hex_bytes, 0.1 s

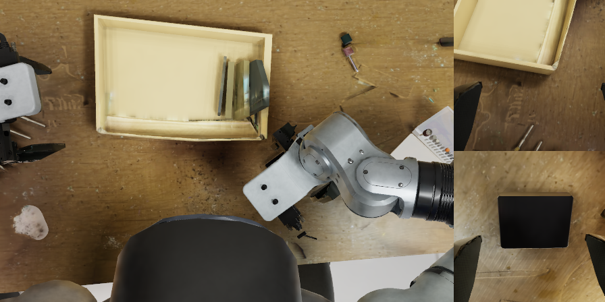R 108 803 42, -10 99 -9, -59 1 81, 70. L -183 713 103, 63 77 11, 19 -1 -98, 81. Camera 844, 2 100 8, 100 -2 0

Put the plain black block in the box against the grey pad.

7F57FA84A80680C8062947FC7FE8047ED804803002
